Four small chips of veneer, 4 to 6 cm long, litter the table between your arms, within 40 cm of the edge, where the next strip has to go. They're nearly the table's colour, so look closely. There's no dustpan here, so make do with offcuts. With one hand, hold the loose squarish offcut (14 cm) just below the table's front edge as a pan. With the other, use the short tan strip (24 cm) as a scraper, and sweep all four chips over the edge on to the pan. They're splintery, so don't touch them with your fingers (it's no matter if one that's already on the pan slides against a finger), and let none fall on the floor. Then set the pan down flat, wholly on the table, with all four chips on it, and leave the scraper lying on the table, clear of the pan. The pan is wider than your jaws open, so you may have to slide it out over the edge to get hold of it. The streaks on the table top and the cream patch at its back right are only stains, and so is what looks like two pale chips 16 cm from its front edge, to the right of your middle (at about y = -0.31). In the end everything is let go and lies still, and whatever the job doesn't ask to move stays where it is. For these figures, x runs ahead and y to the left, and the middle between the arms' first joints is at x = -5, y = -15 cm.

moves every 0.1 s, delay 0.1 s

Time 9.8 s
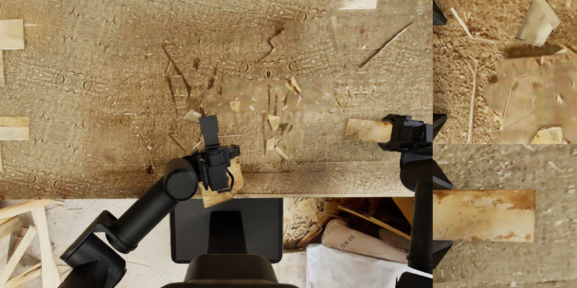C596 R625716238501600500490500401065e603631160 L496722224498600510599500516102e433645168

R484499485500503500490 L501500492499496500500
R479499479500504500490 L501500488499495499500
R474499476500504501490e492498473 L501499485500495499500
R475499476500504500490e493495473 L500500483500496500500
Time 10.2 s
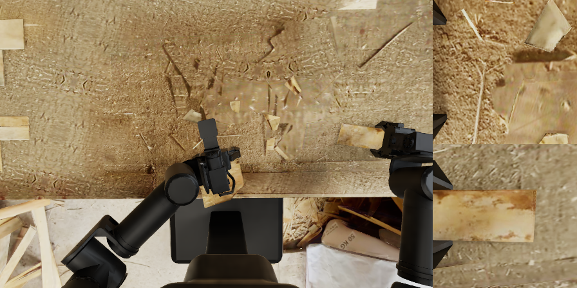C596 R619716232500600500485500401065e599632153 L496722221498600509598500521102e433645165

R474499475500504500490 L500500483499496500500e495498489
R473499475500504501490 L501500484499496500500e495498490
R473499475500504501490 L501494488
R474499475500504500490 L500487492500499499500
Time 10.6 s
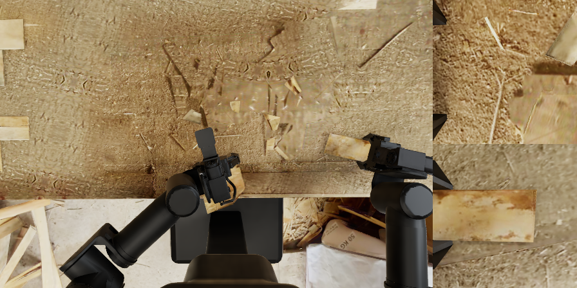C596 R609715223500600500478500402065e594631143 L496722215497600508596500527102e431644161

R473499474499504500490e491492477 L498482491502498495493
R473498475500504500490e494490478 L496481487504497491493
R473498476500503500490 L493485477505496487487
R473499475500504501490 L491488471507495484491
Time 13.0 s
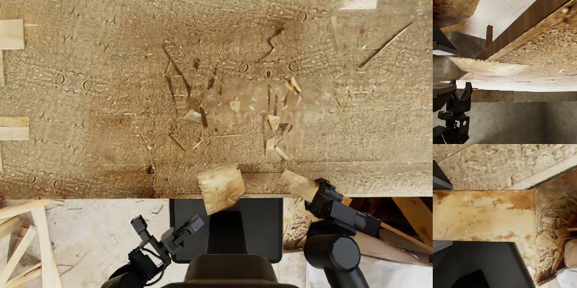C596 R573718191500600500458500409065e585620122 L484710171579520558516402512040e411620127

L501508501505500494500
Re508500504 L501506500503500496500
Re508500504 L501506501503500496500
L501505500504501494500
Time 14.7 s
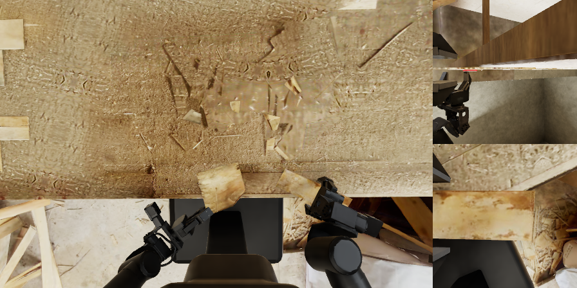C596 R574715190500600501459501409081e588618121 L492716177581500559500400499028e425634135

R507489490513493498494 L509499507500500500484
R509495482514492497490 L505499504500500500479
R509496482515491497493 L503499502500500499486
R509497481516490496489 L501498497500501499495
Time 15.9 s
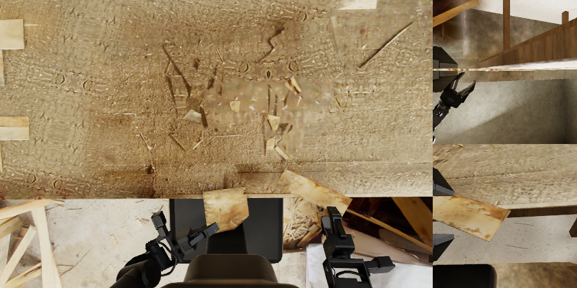C596 R583708177500574567497567426049e594589108 L497715161590500545500400499003e425633134

R503506490517497499500 L524503481500508500498
R502508494518499500495 L525505492500504500498
R500508496516500501500 L522506499
R500507498511500501500 L517505502
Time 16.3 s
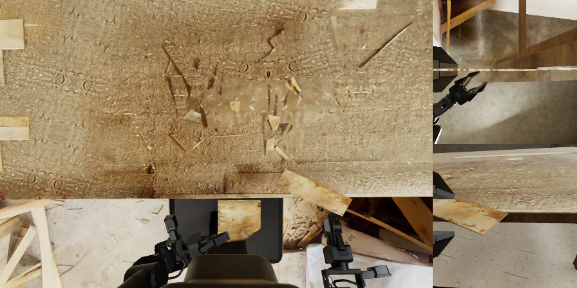C596 R584709173498554584501584446042e590596108 L506717155593500536500400500003e429635135

R499507498513500500500 L511504502
R499507498518500500500 L508503502
R499511497519500501494 L504501502
R500511498518500501494
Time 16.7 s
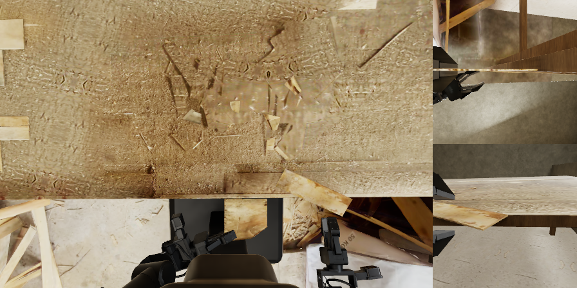C596 R584711171498533594501594467040e586607112 L511718155593500536500400500003e433637136

R499508500510500500500
R498507503509500500500
R499505504514500501500
R499508505512500501500
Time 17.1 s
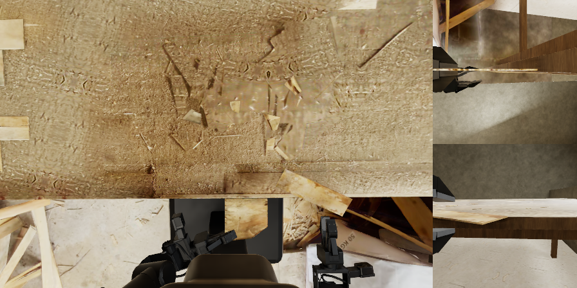C596 R584713171498514599500599486036e582619119 L511718156593500536500400500003e434637136

R499508508509499500500
R499505507508499500500
R499504506504500500500
R499503504
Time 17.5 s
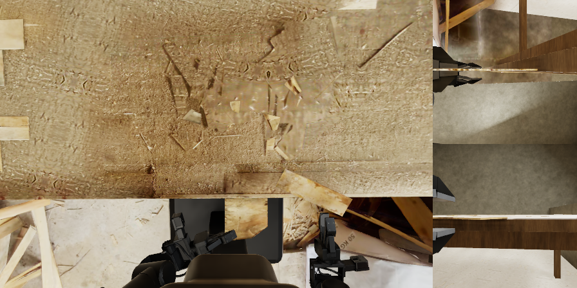C596 R584715172498501600500600499036e578629129 L511718156593500536500400499003e433637136

hold
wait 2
R499501506 L499501499
R499502511
R499500519501500500491 L498501499
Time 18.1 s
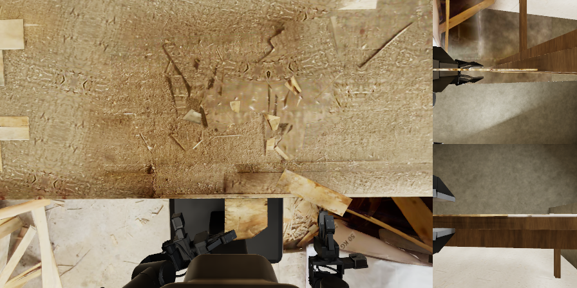C596 R584716174498502600500600498036e578630130 L511718155593500536500400500003e433637136

R500500524501500500491 L498501500
R500499523501500500487
R501499519501500500492
R501499512501500500481
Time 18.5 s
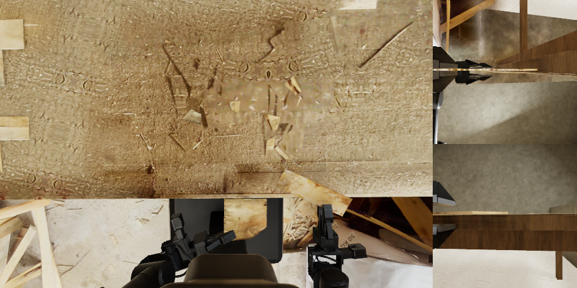C596 R583716182498501600499600499023e579630130 L510718155593500536500400500003e433637136

R501499507501500499485
R501498504500500499486
R501498503500500500495
R500492503
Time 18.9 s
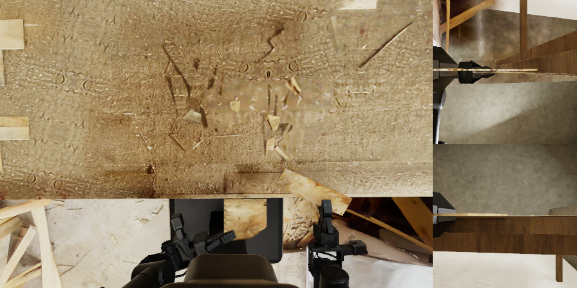C596 R583716184498500600500600500003e579629129 L510718155593500536500400500003e434637136

R500485504
R500481512495500501500e521473478
R498482520491499502498e526468478
R492483527489496504498 Le497502504
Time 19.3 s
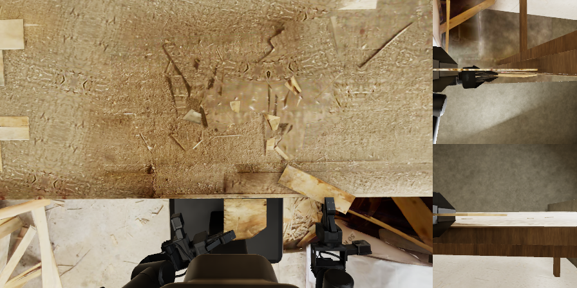C596 R584712188498507600499600493003e584623124 L510718155593500536500400499003e433637136

R493488531487497505498 Le496502505
R495488534487498504498 L501500497
R494487534487498504498
R494487534487498504498
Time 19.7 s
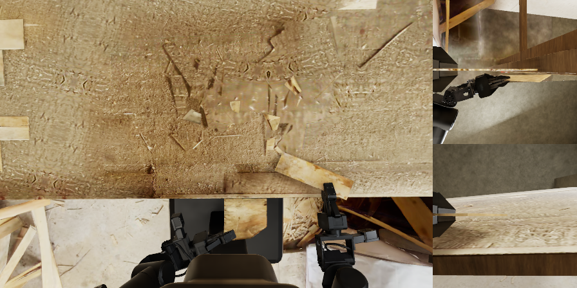C596 R581709201493527596493596473003e592613119 L510718155593500536500400499003e433638137

R495487535488497504498e512488499
R495488536488497504498e510492501
R496489537487498504498
R495489537487498504498
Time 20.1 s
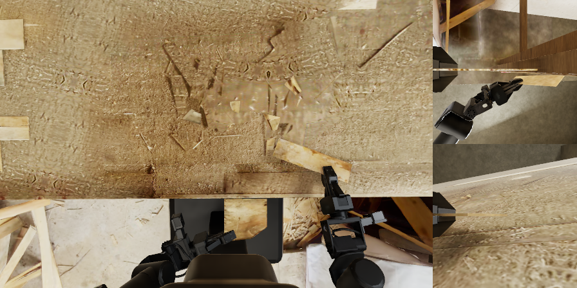C596 R579706214488546588489587453003e598609119 L510718155593500536500400500003e433638137

R495488538488498503498
R495488539488498503498
R494489540488497504498
R494490540488497504498
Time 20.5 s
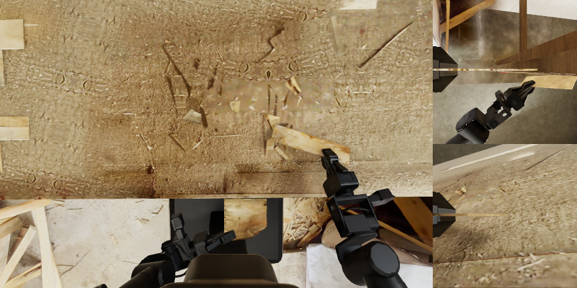C596 R577704227483563575485574434003e603610125 L510718155593500536500400499003e433638137

R495490541488498504498e506518524
R494490541489498504498e503521527
R495490542489498504498
R495492541488498503498
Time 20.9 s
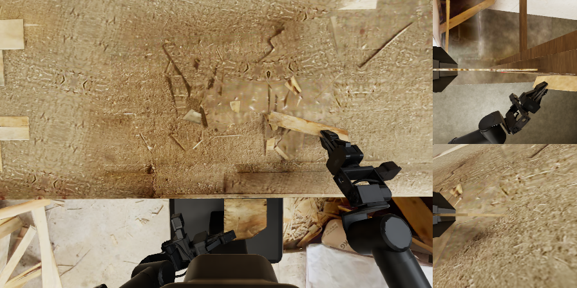C596 R575703240476576560483558420003e606617135 L510718155593500536500400499003e433638137

R495492541488497503498
R494494540487497504498
R495495541487498504498
R495495542488498503498e493520551
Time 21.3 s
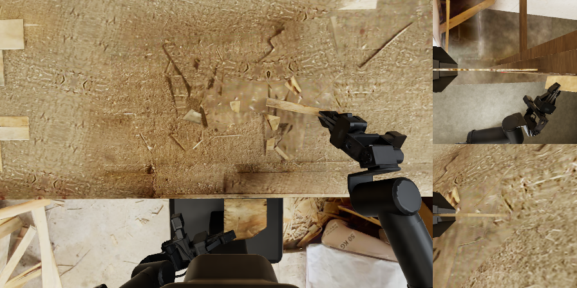C596 R573701254469585542483538409003e608625152 L510718155593500536500400499003e433638137

R495496541488498503498
R494498540488498504498
R496499537488498503498
R497498527493499502498
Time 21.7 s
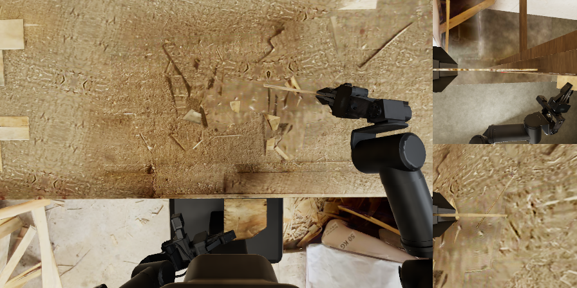C596 R571702268464590523485519403003e605631172 L510718155593500536500400499003e433638137

R497498522495500502498
R497502517493499502498
R497500518494499502498 Le497501504
R497499515496499501498 Le497502505
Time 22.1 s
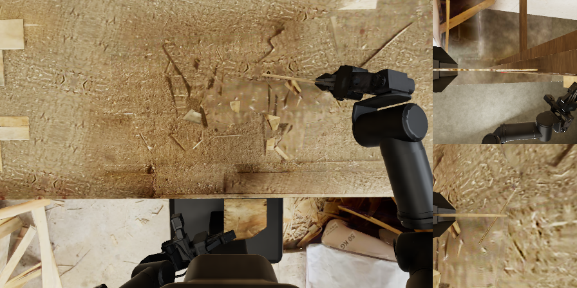C596 R570702276461591514486508401003e602632185 L510718155593500537500400500003e433638137

R498500512497499501498 L501499498
R498500508
R499500507498500501498
R498500506497500501498e502494514
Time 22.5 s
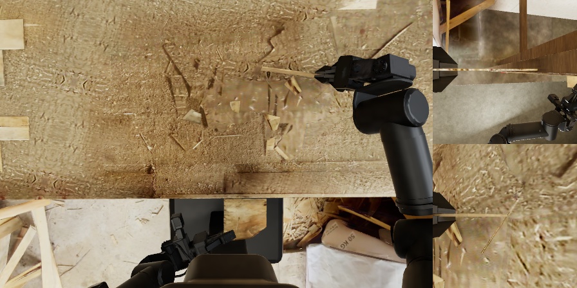C596 R570702280459591509486504401003e600631192 L510718155593500536500400499003e432638138

R499500508497500501498e502493516
R501500509497499500498
R500500506
R499499503
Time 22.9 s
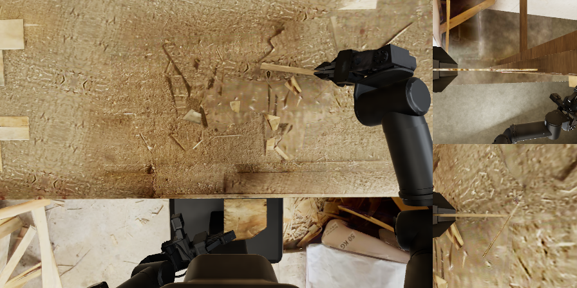C596 R569703282458591505487499401003e600630197 L510718155593500536500400500003e432638138

hold
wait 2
R500502500
R500504500
R499505500500500500514
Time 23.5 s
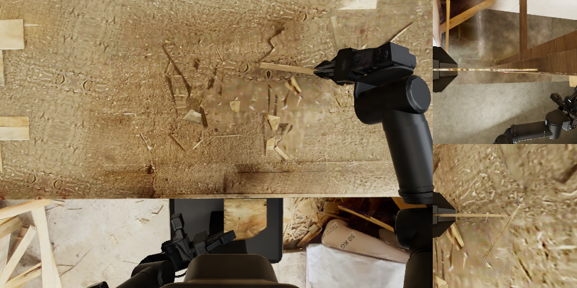C596 R569703282458591505487499401003e600629197 L510718155593500536500400499003e432638139

R499505501500500500506
R495506502
R491507502
R483510502
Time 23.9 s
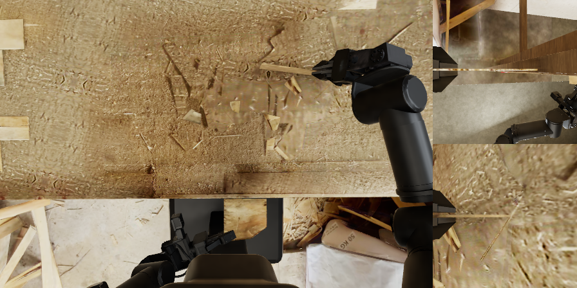C596 R568705282458591504487499401006e598630198 L510718155593500536500400499003e432638139

R479513503
R478513501
R480511499500499500500e493502504
R486507488500496500500e503501495
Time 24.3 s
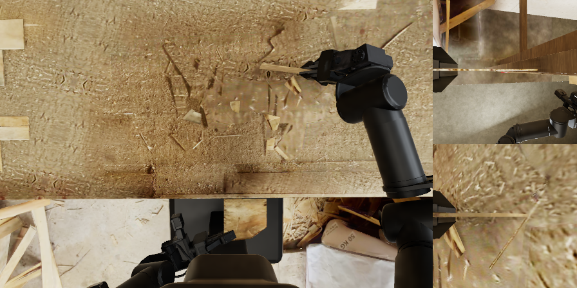C596 R560710283458590504487499401006e594632199 L510718155593500536500400499003e432638139

R492504478500494499500
R498502470500496499500
R498502467
R499501466500504500500
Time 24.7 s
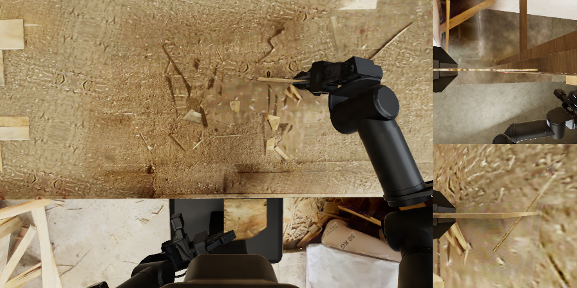C596 R557711274458591502493499400006e597633194 L510718155593500536500400499003e432638139

R498501467500507500500
R496501466500510500500
R495500467500511500500
R493500466500512500500
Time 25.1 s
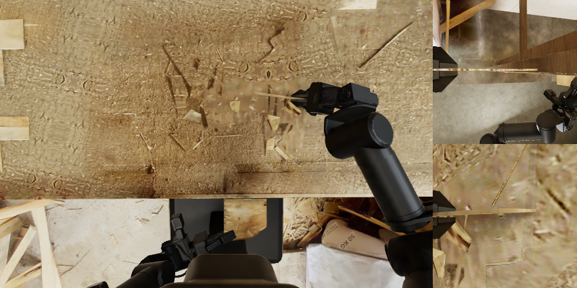C596 R555712262459591507482499402006e599634181 L510718155593500536500400499003e432638139

R492500467500513500500
R489500467500513501500e487507460
R489500468500512501500e484506460
R487500468500511501500
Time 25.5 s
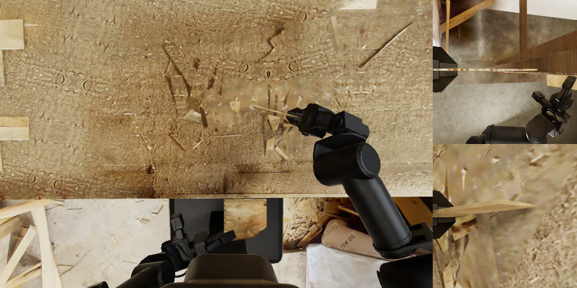C596 R552712249461591514464500407006e597636166 L510718155593500536500400499003e432638139

R487500469500511500500
R485500469500509500500
R484500469500508501500
R483500470499506501500
